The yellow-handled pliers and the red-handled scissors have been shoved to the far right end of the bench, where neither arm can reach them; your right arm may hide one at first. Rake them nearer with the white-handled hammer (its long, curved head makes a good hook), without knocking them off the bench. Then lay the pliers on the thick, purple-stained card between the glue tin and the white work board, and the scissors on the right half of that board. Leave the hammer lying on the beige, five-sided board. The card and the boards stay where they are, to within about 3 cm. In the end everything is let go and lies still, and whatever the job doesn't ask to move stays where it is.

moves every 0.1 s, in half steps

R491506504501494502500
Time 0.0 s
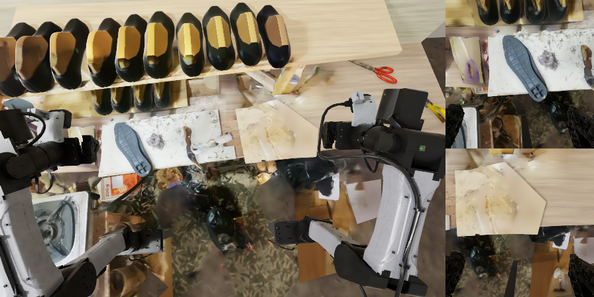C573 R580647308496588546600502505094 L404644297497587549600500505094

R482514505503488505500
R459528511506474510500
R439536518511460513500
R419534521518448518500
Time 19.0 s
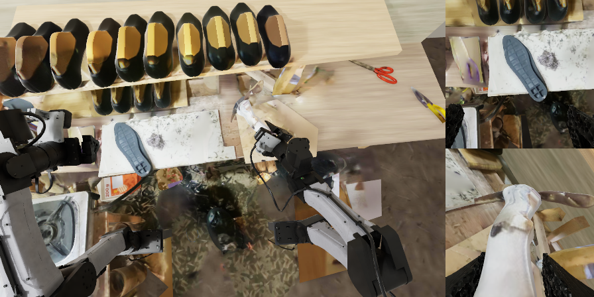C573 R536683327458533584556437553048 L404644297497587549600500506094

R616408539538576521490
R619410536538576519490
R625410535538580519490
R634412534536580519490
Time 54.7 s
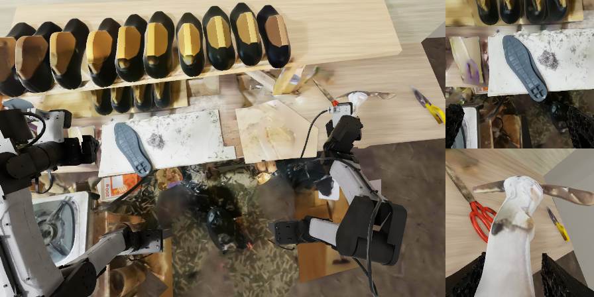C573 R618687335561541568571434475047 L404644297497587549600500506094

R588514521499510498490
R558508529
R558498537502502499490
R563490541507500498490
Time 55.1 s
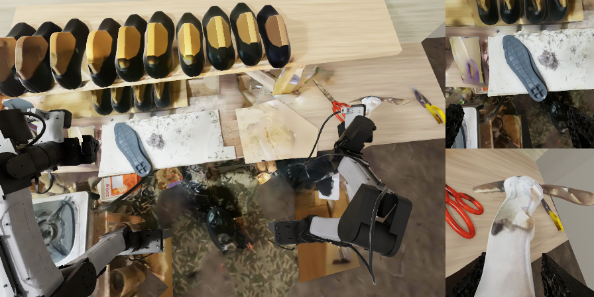C573 R629690335565542563569434472047 L404644297497587549600500506094

R579490543507502496490
R567494534505504495490
R568496532505504497490
R571498537505504497490
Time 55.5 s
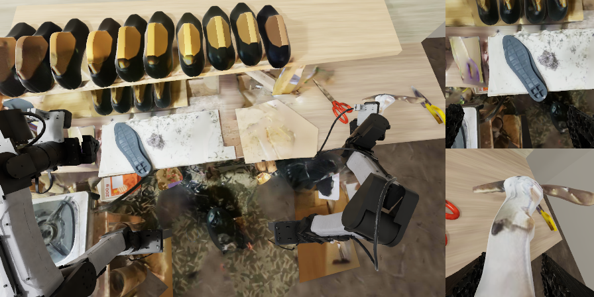C573 R641689336569540561567433468047 L404644297497587549600500506094

R584498540505504497490
R569498534505504497490
R570498530505504497490
R574498533505504497490
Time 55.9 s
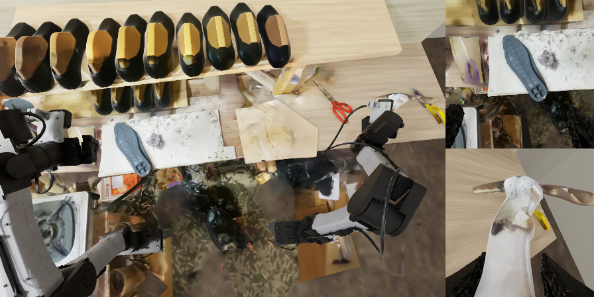C573 R652689337572539557565433463047 L404644297497587549600500506094

R587498539505504495490
R569500534503504497490
R570502530503504497490
R574502531503504497490
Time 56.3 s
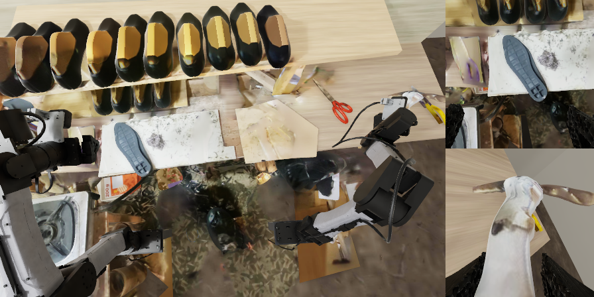C573 R664688339575536555562433459047 L404644297497587549600500506094

R588504535503506497490
R572510526
R572514524502504501490
R574516525500504500490
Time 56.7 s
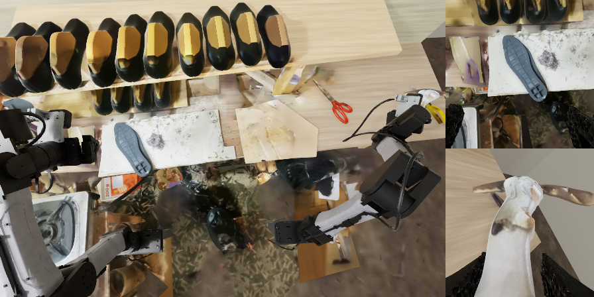C573 R676686341579533551558432454047 L404644297497587549600500506094

R587518531500506500490
R566520525
R567528521497504503490
R571534522496504505490
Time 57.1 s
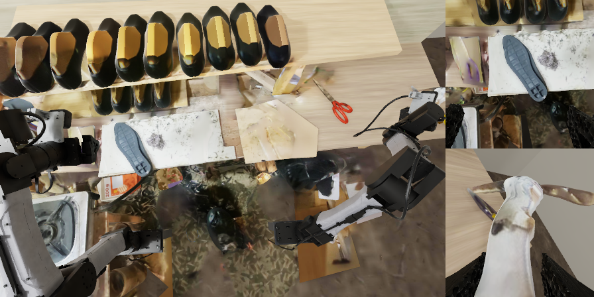C573 R688685342583530548554432450047 L404644297497587549600500506094

R580536527496504505490
R586542520496506505490
R587544516496506505490
R572542516496504505490
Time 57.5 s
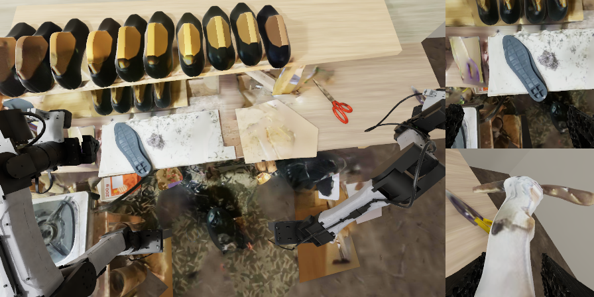C573 R702686344585528544550432446047 L404644297497587549600500506094

R573546514496504505490
R568548515496504505490
R555544518
R550546514498502506490
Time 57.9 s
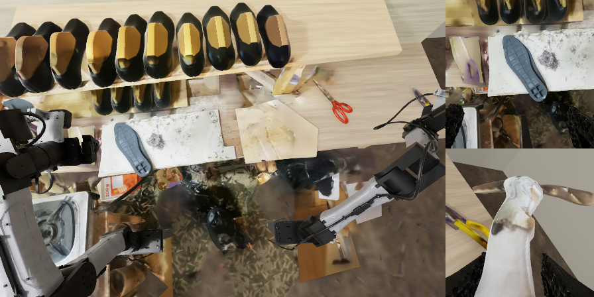C573 R713688344587528540547432444047 L404644297497587549600500506094

R544546512498500508490
R543542516498500506490
R537540515
R530540513498500506490
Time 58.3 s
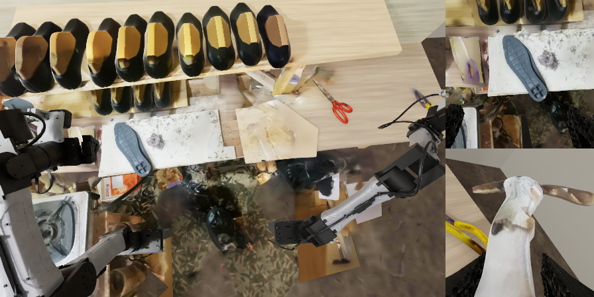C573 R719690344588527538546432442047 L404644297497587549600500506094

R523540513498498506490
R521540514498498506490
R521540514498498506490
R521538514498498506490
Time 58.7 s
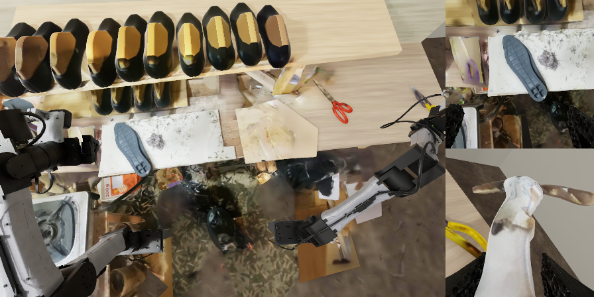C573 R722691344589528538546432442047 L404644297497587549600500506094

R520538512498498506490
R516536511498498506490
R509536511498498506490
R507534512498498506490
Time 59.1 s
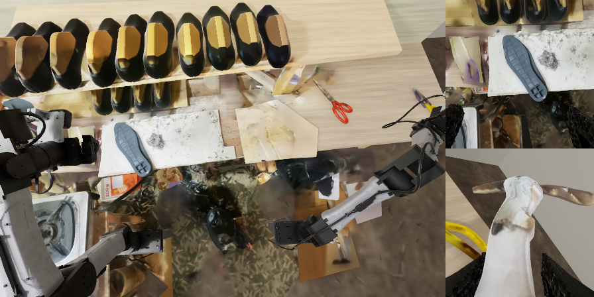C573 R724692344589528537545433442047 L404644297497587549600500506094

R504532514498498506490
R504530514498498506490
R503530513
R503530513
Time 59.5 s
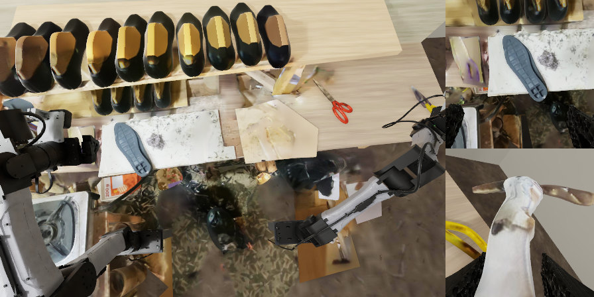C573 R724692344589528537546433442047 L404644297497587549600500506094

R503530513
R503530513
R503530513
R501528511
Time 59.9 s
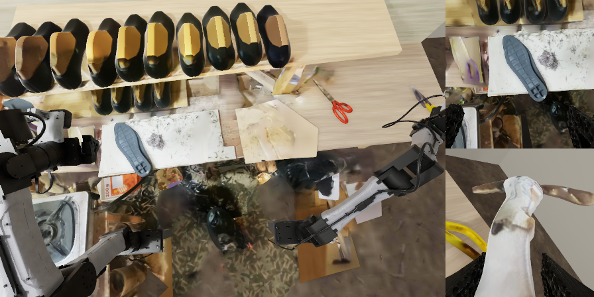C573 R725694344588529537546433442047 L404644297497587549600500506094

R500524508
R498512508
R498500508
R498492508
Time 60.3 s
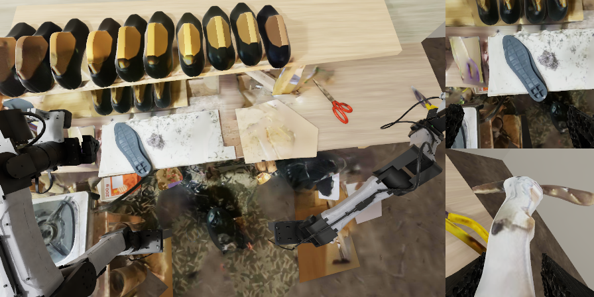C573 R724698344588532536548433444047 L404644297497587549600500506094

R500488508
R500488508505498497490
R500488508505498497490
R498490508
R498490508
R500490508
R498490508
R499498510506498500490
R501508513510498501490
R503530519515498506490
R506552524518498509490
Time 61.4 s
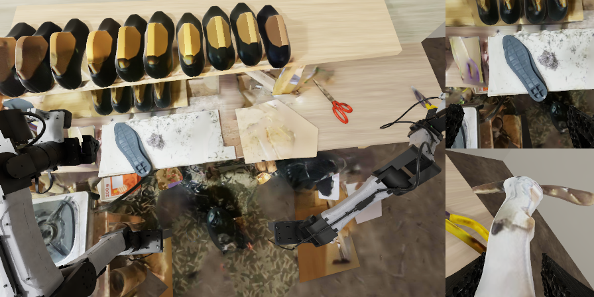C573 R725700345587532537549435442047 L404644297497587549600500506094

R504564524518498511490
R500566521517498513490
R498556514513498514490
R497540510509498513490
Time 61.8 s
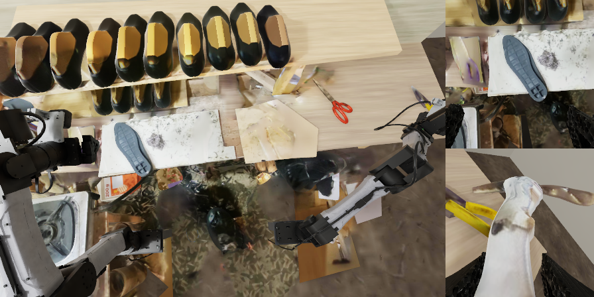C573 R725712347585537538553441439047 L404644297497587549600500506094

R488524505505500512490
R481524501503500513490
R461522491500502515490
R440520483495502517490
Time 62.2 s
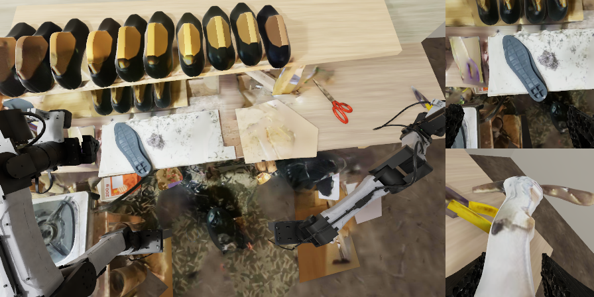C573 R724714346584537539554446435047 L404644297497587549600500506094

R419516471490504520490
R403510467486502521490
R392508470484504520490
R385508472484504518490
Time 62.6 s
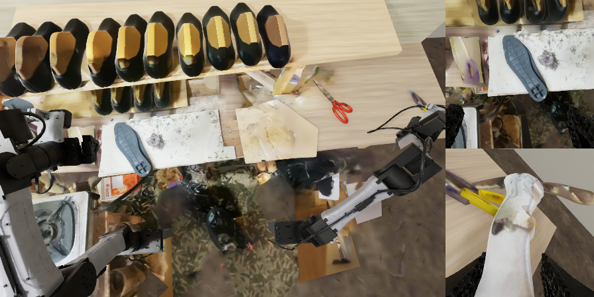C573 R714714341582544537556450434047 L404644297497587549600500506094

R410508481485502515490
R415508476486504513490
R417506468486506513490
R430500470487506511490
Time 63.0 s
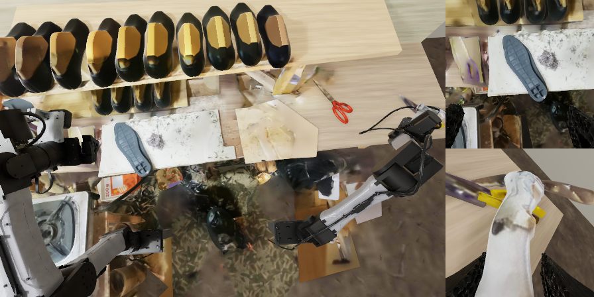C573 R705714340581547536557452434047 L404644297497587549600500506094

R447494481488506507490
R469494514497508512490
R478494540504510516490
R485492568511512522490
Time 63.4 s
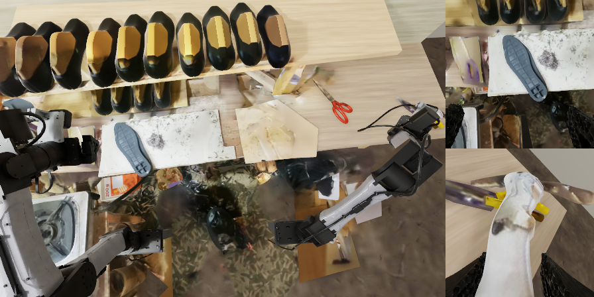C573 R702712342579550535558455432046 L404644297497587549600500506094

R492496589517512521490
R486516563511510520490
R483536551508512525490
R488548551506514531490
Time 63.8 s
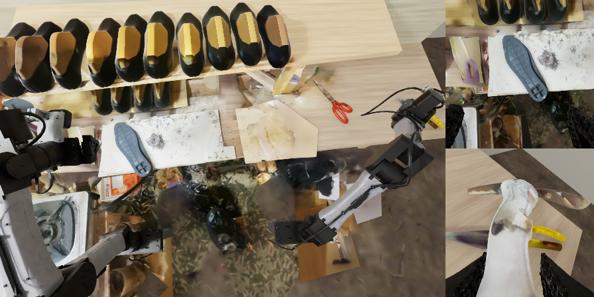C573 R703707357577550539558468425045 L404644297497587549600500506094

R494546536503514526490
R485548523508512529490
R476550512511512534490
R477552508520512541490
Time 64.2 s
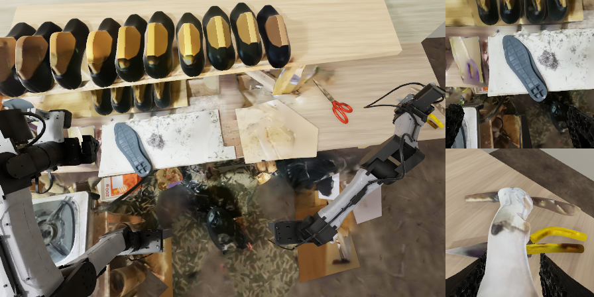C573 R704711362574555539556481420044 L404644297497587549600500506094

R476556504525512544490
R462556494519512543490
R448558492509512540490
R428556482498516535490
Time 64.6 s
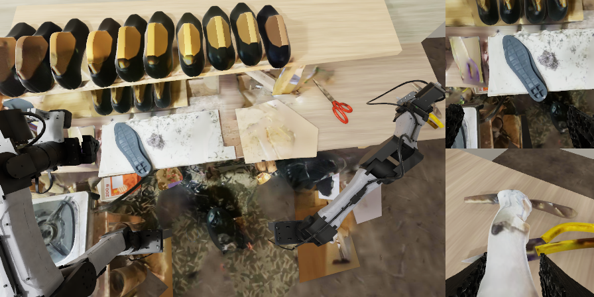C573 R703710364571556543552498415044 L404644297497587549600500506094

R403558475490518537490
R379560466481520536490
R360562467475522537490
R372564466476520533490
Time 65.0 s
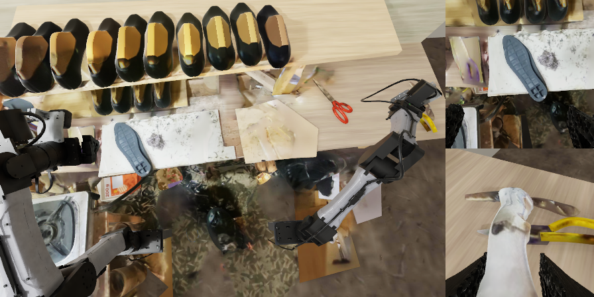C573 R694709364572558539546503411044 L404644297497587549600500506094

R372564462475518528490
R371566449476520526490
R383564444475520524490
R381562444475518522490
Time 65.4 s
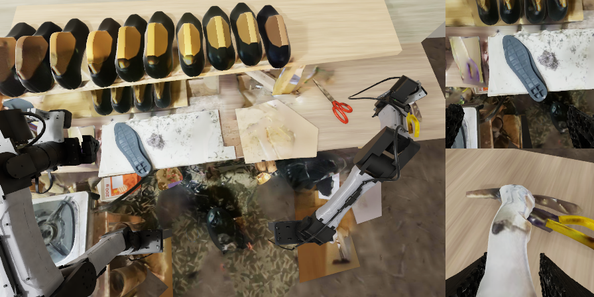C573 R681710364572560534540503409044 L404644297497587549600500506094

R375564442474516520490
R382564438473514522490
R379564437472512519490
R377564436472512519490
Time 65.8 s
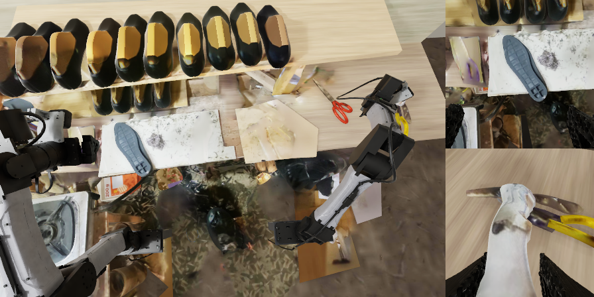C573 R669710363574560531537503407044 L404644297497587549600500506094

R388562433472510517490
R382562431470510517490
R379562428470508517490
R397560429470508517490
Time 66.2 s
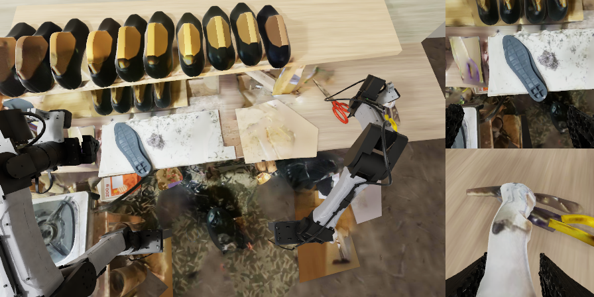C573 R658710362574560529535503406044 L404644297497587549600500506094

R402552429464504511490
R409544426457502506490
R421528419442500498490
R434512419432496489490
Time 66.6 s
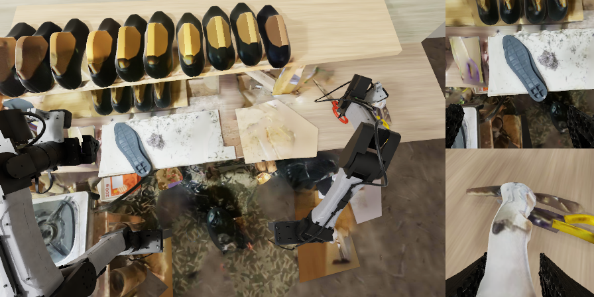C573 R647711362574561527537496407044 L404644297497587549600500506094

R449492417424496483490
R463472417422496474490
R469452412417496468490
R469438410417494462490
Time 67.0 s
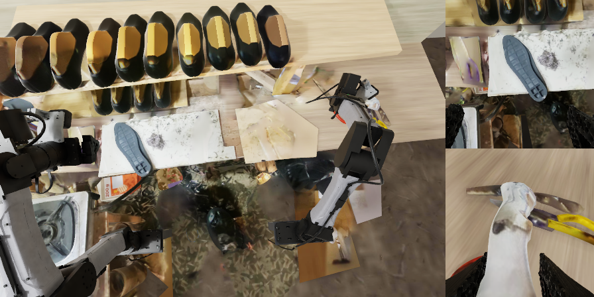C573 R642711360577561519542475413043 L404644297497587549600500506094

R465422405418496458490
R460406399420496452490
R452396391425496450490
R450392382428496446490
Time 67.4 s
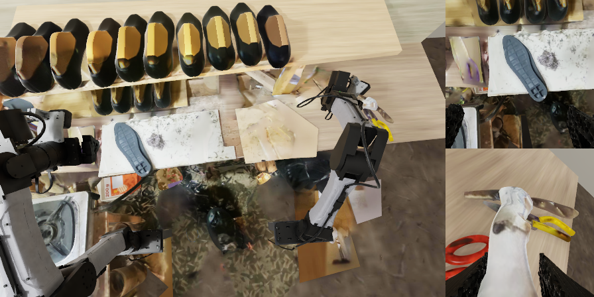C573 R634704356583554514544452424043 L404644297497587549600500506094

R467414389438500455490
R474430393443496459490
R475444395448490463490
R470456400459478468490
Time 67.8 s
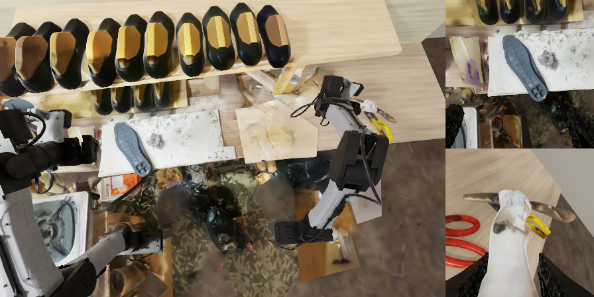C573 R628698348586548516546438437042 L404644297497587549600500506094

R464456421472468473490
R463452446487462480490
R465454463496458484490
R461462468497454487490
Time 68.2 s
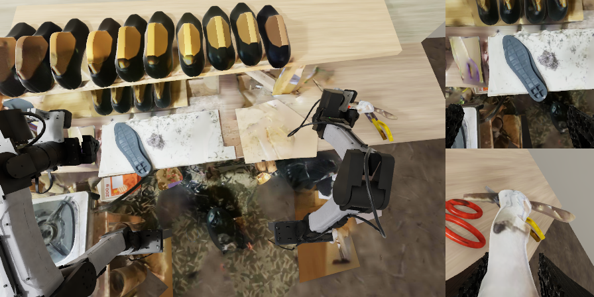C573 R623694343583544534556435449042 L404644297497587549600500506094

R457470467497452489490
R459476468496452491490
R462480473496458491490
R467482476498464491490
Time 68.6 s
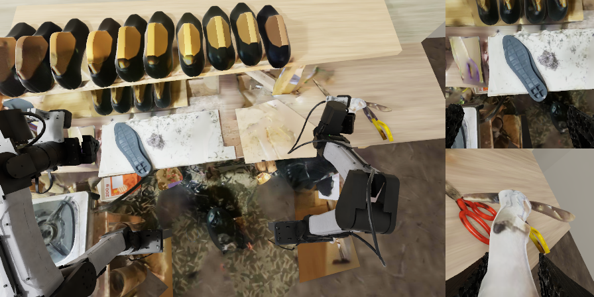C573 R617691341573543554566435463042 L404644297497587549600500506094

R479486478498476491490
R482488474498480493490
R483490472498482493490
R483490470500480494490
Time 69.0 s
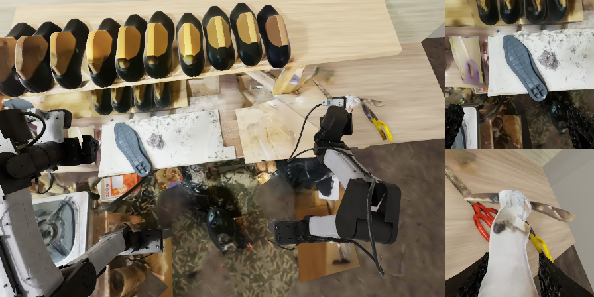C573 R613690341565543563570434472042 L404644297497587549600500506094

R486488469500480494490
R491490473502486494490
R496490476502492494490
R498490479502496494490
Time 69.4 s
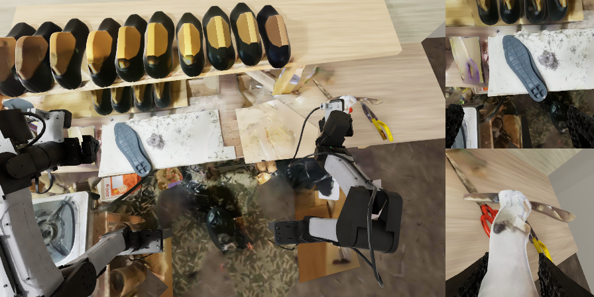C573 R611690340560542568572434477042 L404644297497587549600500506094

R500492479
R503494476
R505494476
R505494476
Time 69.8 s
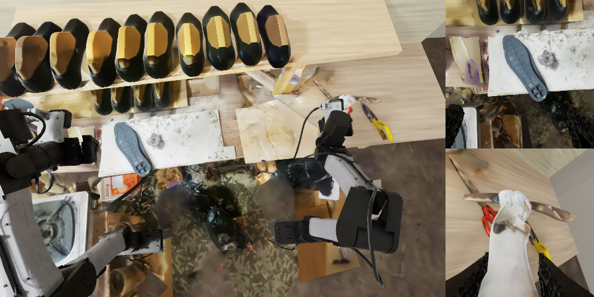C573 R611689340559543568572434479042 L404644297497587549600500506094

R505494476
R505494476
R505494474
R506494479
R506492487
